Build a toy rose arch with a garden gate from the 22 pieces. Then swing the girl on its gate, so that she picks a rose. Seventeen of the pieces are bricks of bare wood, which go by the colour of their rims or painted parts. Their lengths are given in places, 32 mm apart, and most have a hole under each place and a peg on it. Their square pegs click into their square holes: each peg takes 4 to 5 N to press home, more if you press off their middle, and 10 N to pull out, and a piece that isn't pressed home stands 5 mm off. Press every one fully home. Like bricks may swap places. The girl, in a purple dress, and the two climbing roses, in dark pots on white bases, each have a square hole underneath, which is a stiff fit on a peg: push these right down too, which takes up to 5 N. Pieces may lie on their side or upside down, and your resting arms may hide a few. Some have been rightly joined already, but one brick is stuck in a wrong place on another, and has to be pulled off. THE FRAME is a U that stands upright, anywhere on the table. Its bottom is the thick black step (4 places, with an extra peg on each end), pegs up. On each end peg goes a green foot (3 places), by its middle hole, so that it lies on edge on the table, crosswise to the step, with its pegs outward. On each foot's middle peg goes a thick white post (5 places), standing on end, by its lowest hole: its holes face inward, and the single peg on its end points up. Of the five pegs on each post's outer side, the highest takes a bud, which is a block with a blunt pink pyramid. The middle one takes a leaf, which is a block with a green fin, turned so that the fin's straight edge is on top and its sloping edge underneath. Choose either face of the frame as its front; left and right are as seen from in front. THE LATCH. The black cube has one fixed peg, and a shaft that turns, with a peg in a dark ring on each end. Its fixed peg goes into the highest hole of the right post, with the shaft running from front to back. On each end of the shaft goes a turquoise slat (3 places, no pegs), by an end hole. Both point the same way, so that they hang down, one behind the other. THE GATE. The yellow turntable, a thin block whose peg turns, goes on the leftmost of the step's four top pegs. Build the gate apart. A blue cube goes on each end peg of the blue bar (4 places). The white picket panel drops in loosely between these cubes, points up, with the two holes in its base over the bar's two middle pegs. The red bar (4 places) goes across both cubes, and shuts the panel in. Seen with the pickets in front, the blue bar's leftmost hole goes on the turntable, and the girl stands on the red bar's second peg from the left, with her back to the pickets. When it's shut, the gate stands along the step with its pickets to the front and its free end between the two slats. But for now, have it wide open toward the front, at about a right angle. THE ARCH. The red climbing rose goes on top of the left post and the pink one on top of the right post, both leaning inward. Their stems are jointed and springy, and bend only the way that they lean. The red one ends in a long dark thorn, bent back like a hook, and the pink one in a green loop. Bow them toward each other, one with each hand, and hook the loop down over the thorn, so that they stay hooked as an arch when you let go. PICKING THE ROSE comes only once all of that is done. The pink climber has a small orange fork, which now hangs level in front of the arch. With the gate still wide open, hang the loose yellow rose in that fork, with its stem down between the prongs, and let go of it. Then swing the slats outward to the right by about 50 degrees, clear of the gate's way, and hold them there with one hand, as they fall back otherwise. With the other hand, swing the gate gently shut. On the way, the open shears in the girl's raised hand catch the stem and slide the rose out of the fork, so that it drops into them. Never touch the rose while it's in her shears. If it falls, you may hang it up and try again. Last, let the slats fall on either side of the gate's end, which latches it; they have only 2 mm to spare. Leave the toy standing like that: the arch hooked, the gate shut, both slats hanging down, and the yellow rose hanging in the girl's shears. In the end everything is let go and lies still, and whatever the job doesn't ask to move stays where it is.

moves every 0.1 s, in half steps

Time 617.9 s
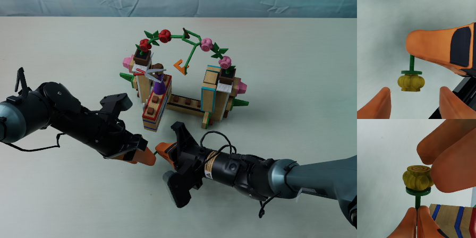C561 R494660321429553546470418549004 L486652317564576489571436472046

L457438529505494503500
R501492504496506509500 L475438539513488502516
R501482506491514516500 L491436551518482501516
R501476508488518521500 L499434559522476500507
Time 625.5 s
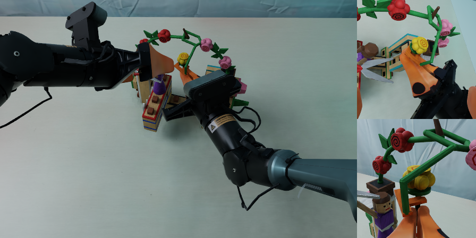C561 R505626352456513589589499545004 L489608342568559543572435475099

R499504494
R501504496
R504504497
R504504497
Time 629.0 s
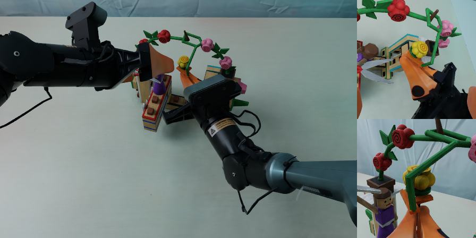C561 R505627351456512589590498544004 L489608342568559543572435475099

hold
hold
R500502500500500500514
R500500500500500500514
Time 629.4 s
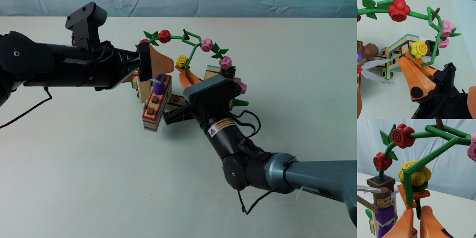C561 R505627351456512589590498544013 L489608342568559543572435475099

R500500498500500500508
hold
hold
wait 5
R509502484 L482510522510496512500
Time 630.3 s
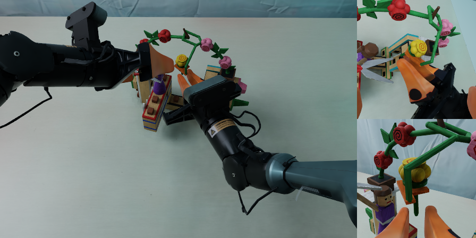C561 R506628351456512589590498544017 L489609342568559543572436474099

R518506466 L461522542519492523500
R516504468 L465520539516494521500
R516500468496502511500 L456526547517494527495
R518500466492506520500 L447534555520494533495
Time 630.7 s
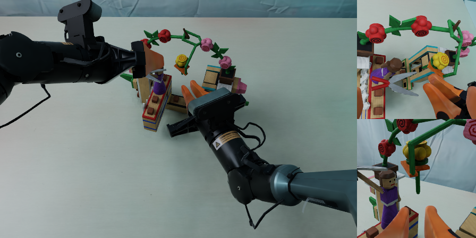C561 R508630345457514589590500544017 L483611348559562552580448471096

R516500475491506518500 L458528545517496525492
R514502487486510525500 L454524549520496529492
R510502498484514532500 L447526553520496533492
R509504502479516541500 L438530561524496540492
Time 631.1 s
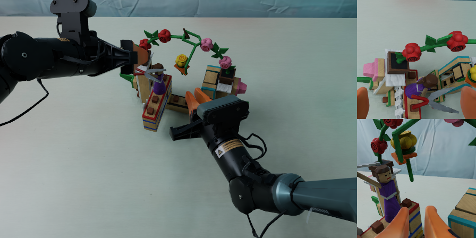C561 R510632343460516590591516537017 L476613355547564560588465468084

R507508505478518543500 L433526564526496542492
R503510507478518543500 L436522561528498541492
R500512510478518543500 L438518559529500543492
R498514511478518543500 L441516556527502544492
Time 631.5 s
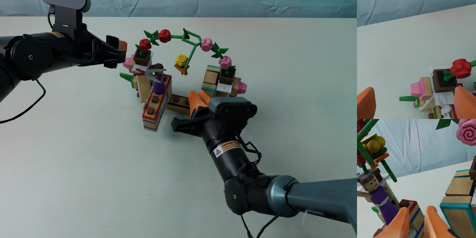C561 R512633344467518593588541524017 L466615365533562571593491465072

R498516509478518543500 L443516554527502544492
R496520509477518541500 L447514551527506544492
R495522507477518541500 L450512548526508542492
R493524507477518541495 L456510545524510542492
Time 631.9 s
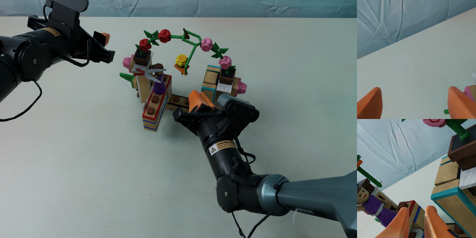C561 R513635345473521594578562508016 L458615372522556580591518463060

R493524507478520543495 L462510544524510542492
R493524505480520543494 L465510541522512543492
R493524505480520543500 L471510538522514543492
R493524503480520543500 L476510535522516541492
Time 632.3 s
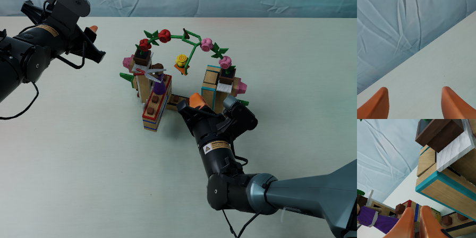C561 R514639346479525594561579492008 L453615379516549586581543461048

R491524504480520543500 L482512532522518541492
R491526504480520543500 L487514529520522541492
R491528504482520542500 L491514528518522541492
R490528502482520542495 L496518523518524539492
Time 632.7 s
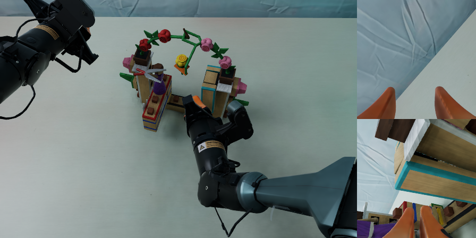C561 R514642347485530594539589478005 L452615383516542589565564458036

R488528502482520542495 L502520520518526539492
R488528500482520542500 L507524517515528538492
R486528501482520542500 L511528514515530536492
R486528501484522542500 L516532509513532534492
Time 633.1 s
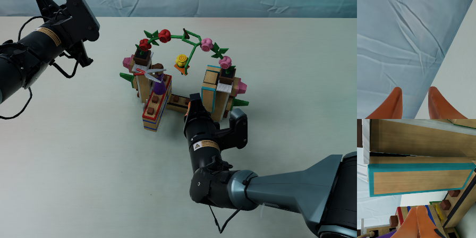C561 R514646347490535593514593466000 L454618385523536590542580457024

R486528501484522542500 L519536504511532535492
R486528501484524544500 L522540500510534533492
R486530501484522544500 L526544495510534533492
R484530501484524544500 L526548489508536531493
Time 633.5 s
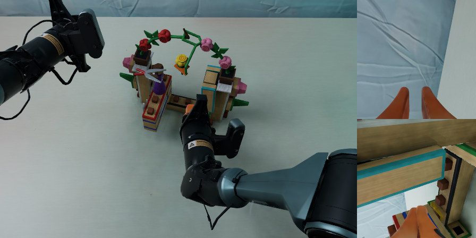C561 R514651347495540592487591460000 L458623385534535587519588457012

R484530501484524542500 L528552487508538529495
R484530503485524541500 L529556480505538528495
R485530505485524541500 L532558476505540528495
R490526520488520535500 L532562467503540526495
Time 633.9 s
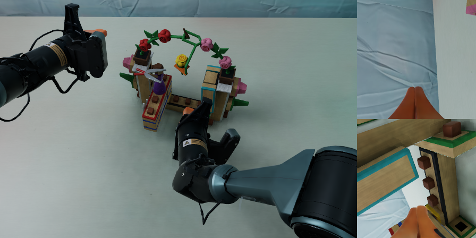C561 R513656347499545589461582458000 L464630381547537580496592460000

R495520536490516530500 L532564463503542524500
R500512543493508518500 L531568458500544522500
R502506542496504511500 L531570451500544520500
R495502527 L532572443499544518506
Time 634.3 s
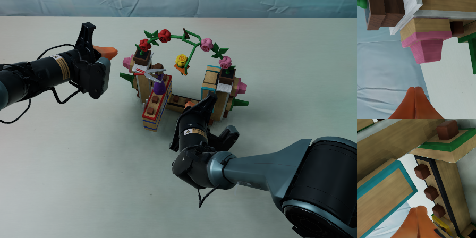C561 R515658353501548588450576459000 L470639373561542567475591465000

R491500516 L531572439499546516500
R487500509 L530570433496546513500
R489500506 L527568430496544511500
R489500506 L519550448495532507500
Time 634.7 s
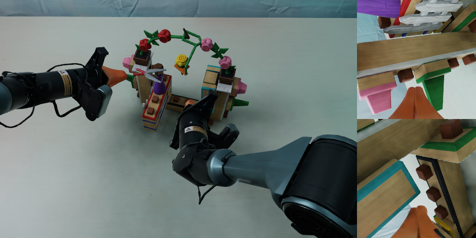C561 R515658354501548588450576459000 L475648362573547550461588474000

R489500506 L517546448495528507500
R489500506 L517542450495526505500
R489500506 L519542448494526503500
R489500506 L513534461494518503500
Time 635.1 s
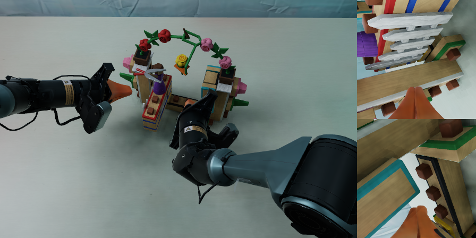C561 R514658354501548588450576458000 L477653355578549538456587479000

R491500504 L516528466496514501500
R494500503 L517524470496512501500
L517524472496510501500
L519522474496510501500
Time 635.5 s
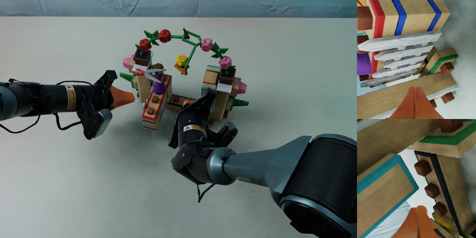C561 R513658354499549587450576458000 L479655351580550534454587481000

L516520477496508501500
L515518481496506501500
L517516484496504499500
L520514486
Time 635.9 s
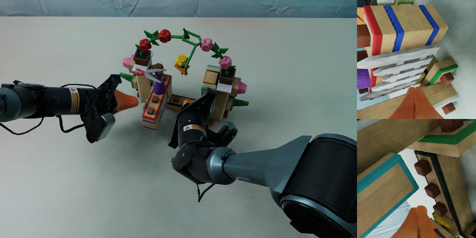C561 R513658354499549587450576458000 L481655349581550531453587483000

L520514486
L515512491
L507512495
L501512496
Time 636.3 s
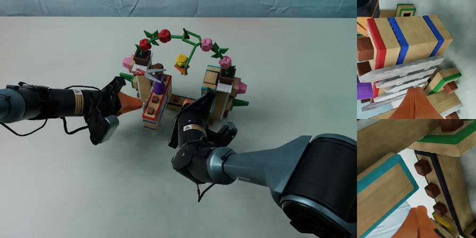C561 R513658354499549587450576458000 L483656348582549530454587483000

L502512498
L502512498
L500512498
L500512498
L500512498
L500512498
L500512498
L500510498
L500508498
L500506498
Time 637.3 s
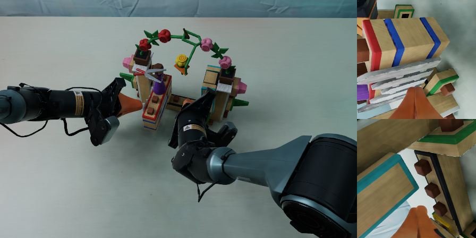C561 R513658354499549587450576458000 L483656348582549530454587482000

hold
hold
R507502497
R517502495
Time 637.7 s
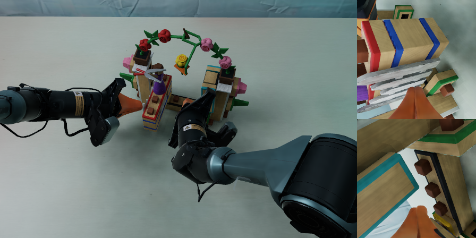C561 R513658355499548588450575458000 L483657348582549530454587482000

R529508490500500498500
R536510487
R542506486
R546500487
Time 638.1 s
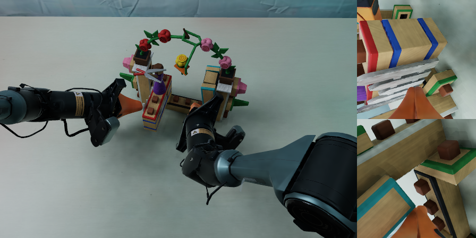C561 R519660353500549587451576457000 L483657348581550530454587481000

R550494486
R552490486
R548484485
R544482486
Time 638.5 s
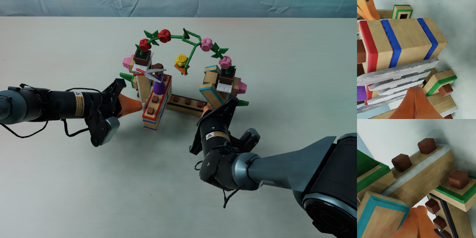C561 R526659351500549587451576457000 L483657348581550530454587481000

R535484489 L511500496
R527486491 L521500492
R517490493 L524500489
R511492494 L524498487
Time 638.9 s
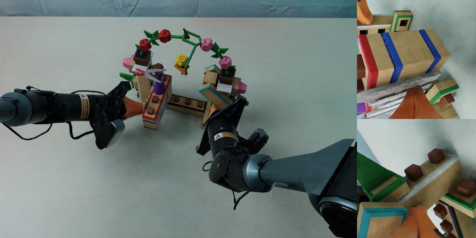C561 R529658350499549587451576457000 L486658346581550529454586481000

R509494496 L524494487
R507494497 L526492487
R507494497 L528488489
R507494497 L530486488
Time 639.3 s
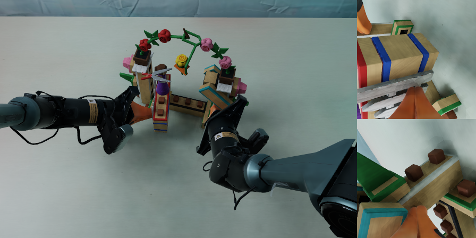C561 R530658350499549587451576457000 L491659344581551529453586480000

R507494497 L531484490
R507494497 L531484492
R506496497 L532484496
R504496497 L533484500
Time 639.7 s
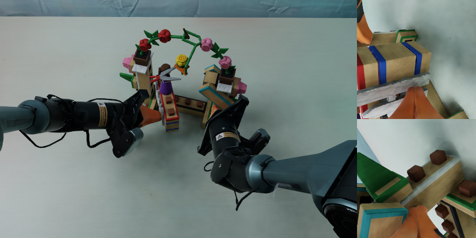C561 R530657350499549587450576457000 L496659342581551529453586479000

R504498497 L529484503
L525482505
L522482508
L520482508
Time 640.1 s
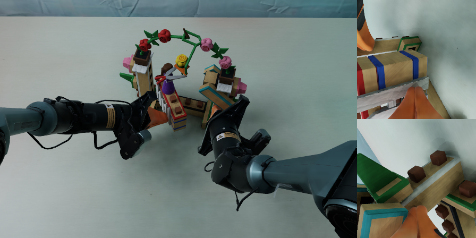C561 R530657350499549587450576457000 L499659341581552529452586480000

L518482511
L518484511
L518484511
L518486511
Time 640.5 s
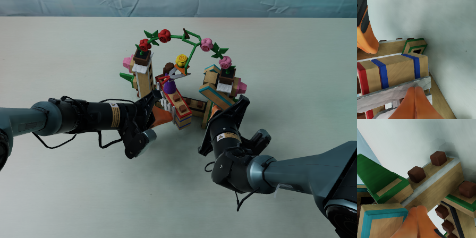C561 R530657350499549587450576457000 L502658341581551529452586481000

L519488513
L519490513
L519490513
L519490513
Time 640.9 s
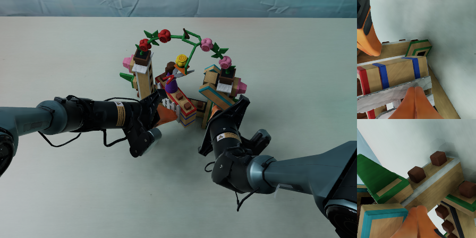C561 R531657350499549587450576457000 L504658342581551529452586482000

L519490513
L519490513
L519490515
L519490515
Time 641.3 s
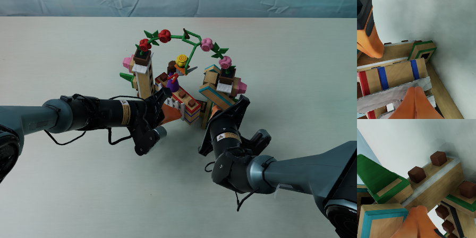C561 R531657350499549587450576457000 L507658343581551530452586482000

L519490517
L519490517
L520488519499498496500
L520488519
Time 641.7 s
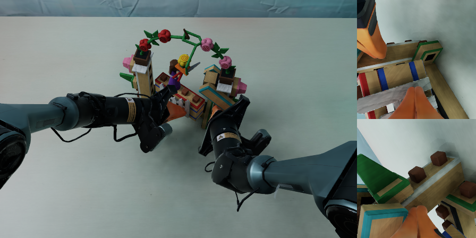C561 R531657350499549587451576457000 L510658345581551530452586481000

L515488515
L513490514
L513490516
L513490514
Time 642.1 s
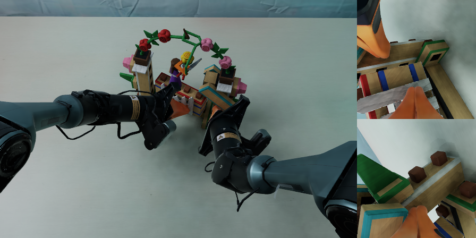C561 R531657350499549587451576457000 L512658347581551530453586481000

L511490514
L511490514
L510490512
L508490509
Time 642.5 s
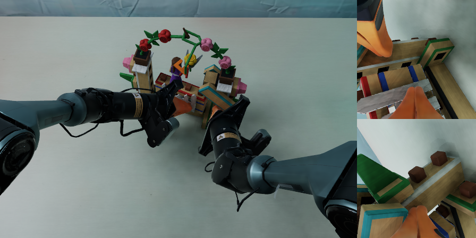C561 R531657350499549587451576457000 L513658348581551530453586480000

L503492507
L503492506
L503492506
L503490506
L503490506
L503490506
L503490506
L503490506
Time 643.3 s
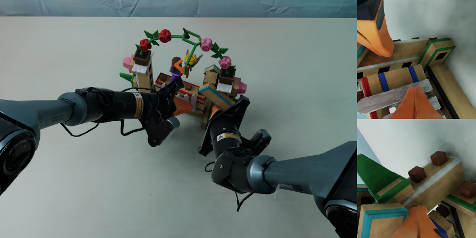C561 R531657350499549587451576457000 L513658348581551530453586480000

L503492506
L501496504
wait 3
L501498504500496500500
L503498506500490500500
